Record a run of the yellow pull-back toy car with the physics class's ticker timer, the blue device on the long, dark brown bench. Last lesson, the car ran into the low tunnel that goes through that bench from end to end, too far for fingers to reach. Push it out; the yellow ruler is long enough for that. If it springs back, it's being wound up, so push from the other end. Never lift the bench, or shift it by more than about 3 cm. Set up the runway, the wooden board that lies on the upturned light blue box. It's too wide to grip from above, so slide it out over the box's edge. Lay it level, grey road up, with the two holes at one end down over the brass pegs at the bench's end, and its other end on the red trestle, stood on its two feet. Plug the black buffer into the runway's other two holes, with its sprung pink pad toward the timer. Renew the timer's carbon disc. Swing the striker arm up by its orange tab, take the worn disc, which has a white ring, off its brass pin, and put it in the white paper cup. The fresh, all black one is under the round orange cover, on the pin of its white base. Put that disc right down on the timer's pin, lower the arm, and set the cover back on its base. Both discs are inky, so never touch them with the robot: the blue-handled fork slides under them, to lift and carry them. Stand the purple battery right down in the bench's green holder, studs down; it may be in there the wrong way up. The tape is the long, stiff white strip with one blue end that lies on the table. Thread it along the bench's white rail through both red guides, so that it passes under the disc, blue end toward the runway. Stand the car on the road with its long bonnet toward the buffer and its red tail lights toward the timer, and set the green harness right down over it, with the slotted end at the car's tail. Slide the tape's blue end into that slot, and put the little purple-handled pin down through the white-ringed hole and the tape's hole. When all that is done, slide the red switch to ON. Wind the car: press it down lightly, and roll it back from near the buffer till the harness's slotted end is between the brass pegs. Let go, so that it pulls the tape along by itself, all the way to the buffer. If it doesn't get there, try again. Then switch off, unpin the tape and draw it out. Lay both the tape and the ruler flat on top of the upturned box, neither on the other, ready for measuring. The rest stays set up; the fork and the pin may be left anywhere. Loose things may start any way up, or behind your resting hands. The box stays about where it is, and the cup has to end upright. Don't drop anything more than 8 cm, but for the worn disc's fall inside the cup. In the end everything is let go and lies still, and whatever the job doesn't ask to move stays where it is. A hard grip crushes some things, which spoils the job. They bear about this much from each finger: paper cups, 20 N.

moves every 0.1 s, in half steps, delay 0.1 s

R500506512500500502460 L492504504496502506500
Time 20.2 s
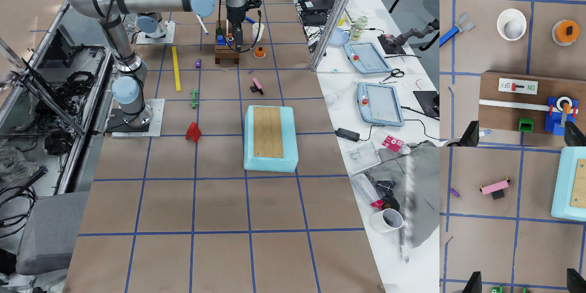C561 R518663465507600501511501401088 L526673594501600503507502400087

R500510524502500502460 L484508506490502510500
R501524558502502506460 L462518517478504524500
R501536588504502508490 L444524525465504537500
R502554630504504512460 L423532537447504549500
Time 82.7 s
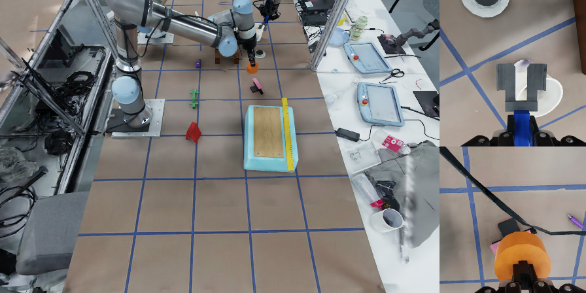C561 R544708487526597501499500600010 L573715591494593536411479540017

L553640421438552501490
L543642437450542499490
L535636451460534497490
L523606466472524496490
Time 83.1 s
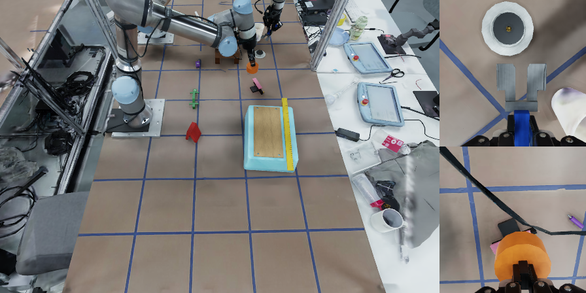C561 R544708487526597501499500600010 L580730581498599510423492563017

L516576478482516496490
L510548488490510498490
L506528494494506498490
L502514498
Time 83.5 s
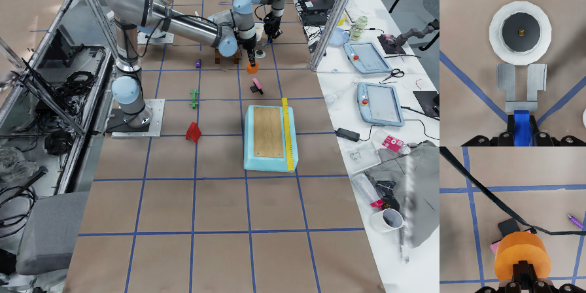C561 R544708487526597501499500600010 L582740578499600501428499570017

L502508500
L500504502
hold
hold
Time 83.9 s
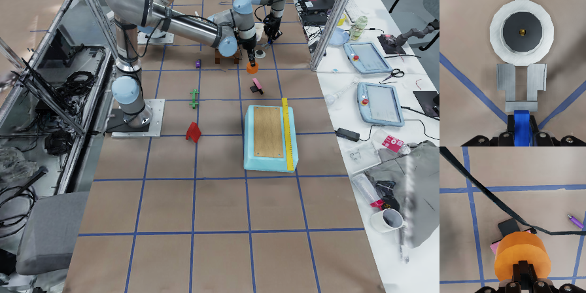C561 R544708487526597501499500600010 L582741578500600500429500570017

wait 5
L500500500
L500504498
L498510498
L498516498
L496524496
L494530496
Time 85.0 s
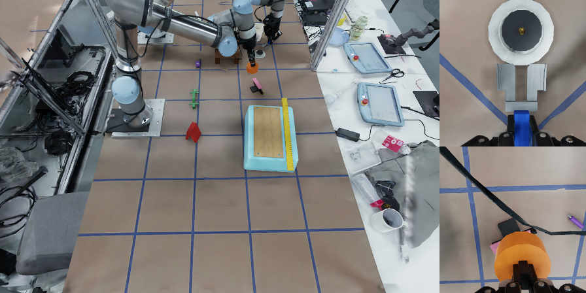C561 R544708487526597501499500600010 L582742578500600500429500570017

L490528492
L488526490
L486520486
L484514484
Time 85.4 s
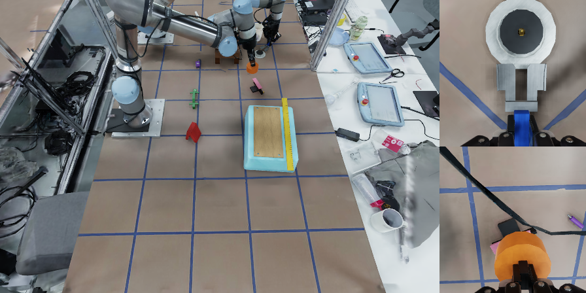C561 R544708487526597501499500600010 L581745577500600500429500570017

L482508480
L480504478
L478498474
L476496472
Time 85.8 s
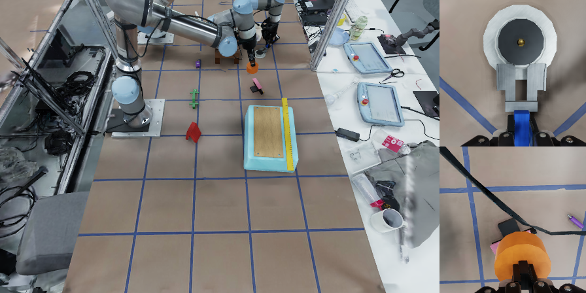C561 R544708487526597501499500600010 L579747576500600500429500570017

L476496472
L476496472
L476496474
L478496474
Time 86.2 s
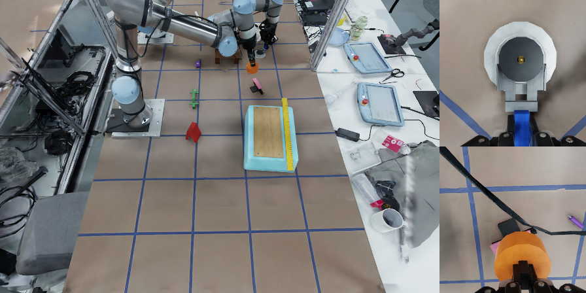C561 R544708487526597501499500600010 L576747572500600500429500570017

L482496478
L484498482
L490498486
L494498492
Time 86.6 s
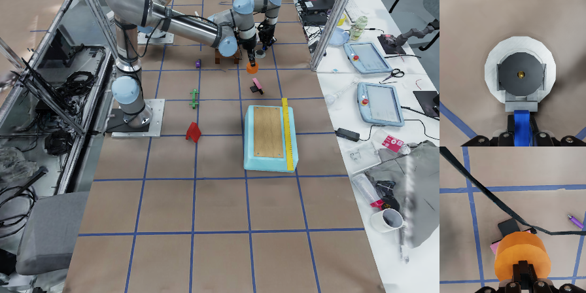C561 R544708487526597501499500600010 L574747570500600500429500570017

L498496494
L498496496
L500496498
L500496498
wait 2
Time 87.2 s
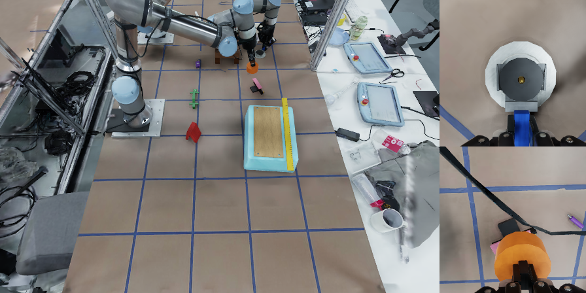C561 R544708487526597501499500600010 L573747569500600500429500570017

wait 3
L500498500
L500494500
L500490500
L500484500
L500480500
L496472500
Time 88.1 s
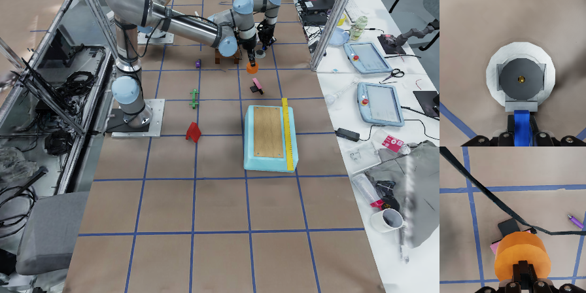C561 R544708487526597501499500600010 L573746569500600500429500570017

L494464500500504500490
L480448496500512500490
L468434494500520500490
L448416491500534500490
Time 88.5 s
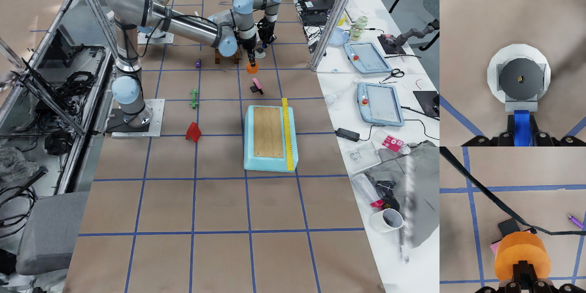C561 R544708487526597501499500600010 L572741569500600500430500572017

L430402489500546500490
L414396487500556500490
L404394485500564500490
L396406484500568500490
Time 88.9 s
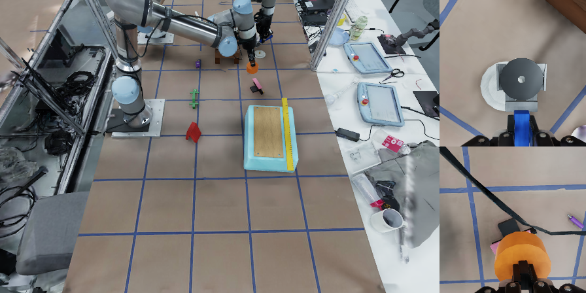C561 R544708487526597501499500600010 L565730568500600500443500582017

L392420484500570500490
L388442482500572502490
L386460482500572502490
L388476484500568502490
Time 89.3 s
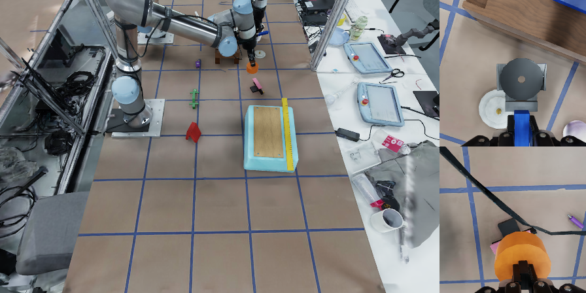C561 R544708487526597501499500600010 L553720566500600500469500595017

L392486486500562500490
L402496489500548500490
L410502493500536500490
L424506497500522500490
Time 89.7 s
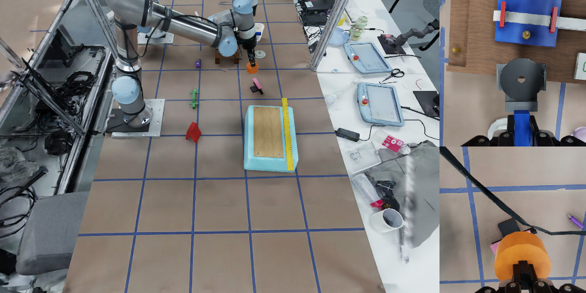C561 R544708487526597501499500600010 L540717564500600500494500600017

L434510499500514500490
L450510499500508500490
L460510501
L474506500
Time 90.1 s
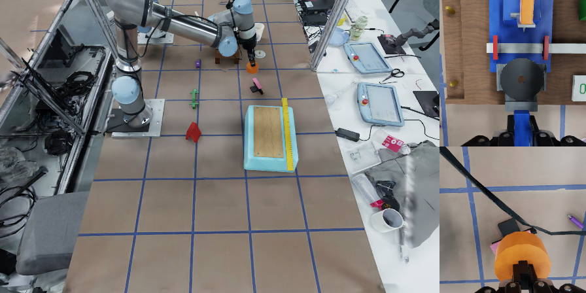C561 R544708487526597501499500600010 L531718564500600500502500600017

L484504500
L492502500
L496502500
hold
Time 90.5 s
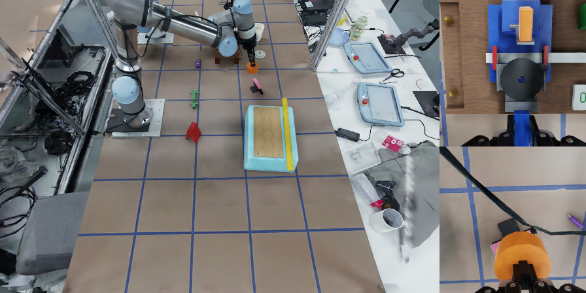C561 R544708487526597501499500600010 L529719564500600500503500600017

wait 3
L500502500
hold
L500506500
L500510500
L500514500
L498518500
L498520500
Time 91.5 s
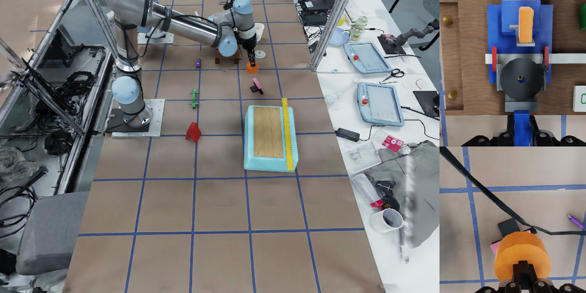C561 R544708487526597501499500600010 L529719564500600500503500600017

L498520500
L500520500
L500520500
L500518500
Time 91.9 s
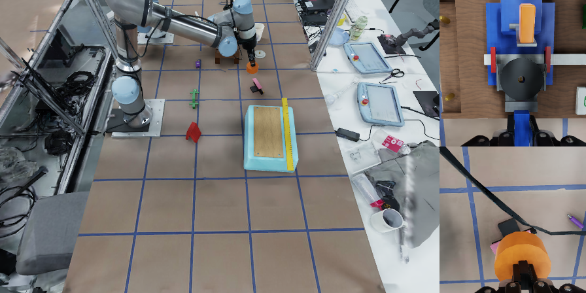C561 R544708487526597501499500600010 L529722564500600500503500600017

L500518500
L500514500
L500512500
L500510500
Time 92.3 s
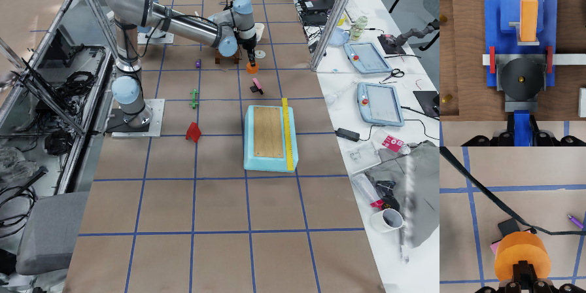C561 R544708487526597501499500600010 L529723564500600500503500600017

L500508500
L500506500
L500504500
hold
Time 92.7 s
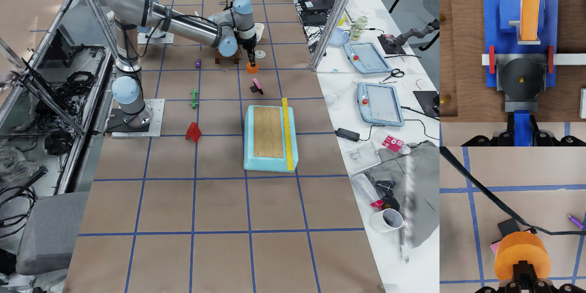C561 R544708487526597501499500600010 L529724564500600500503500600017

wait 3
L502500500
L508500500
L514498500
L522498500
L526498500
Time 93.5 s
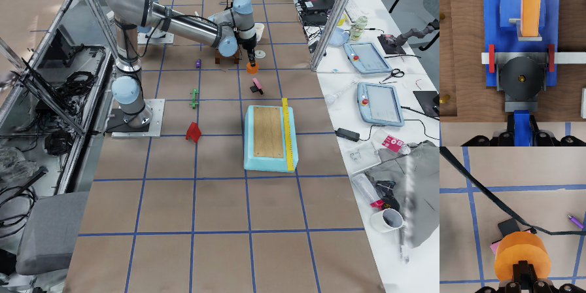C561 R544708487526597501499500600010 L529725564500600500503500600017

L532498502
L536498501
L544496501
L552492501
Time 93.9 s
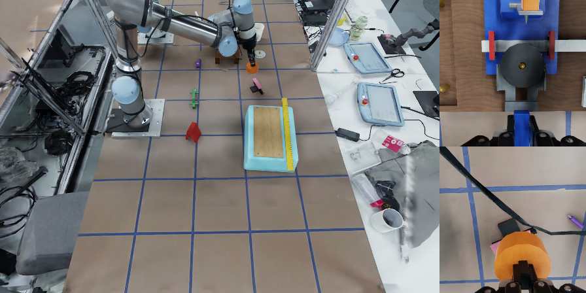C561 R544708487526597501499500600010 L533724564500600500503500600017

L560482499
L568472499
L564466499
L558462499
